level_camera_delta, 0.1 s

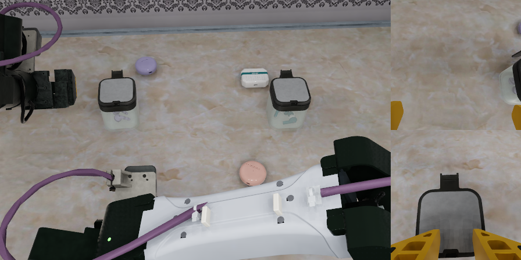R -83 590 292, -2 70 71, 100 0 3, 28. L -283 552 531, -5 72 69, 100 0 6, 93. Camera 703, 0 78 62, 100 0 0

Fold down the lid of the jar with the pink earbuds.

R505462468497499499541 L500500500500500500500
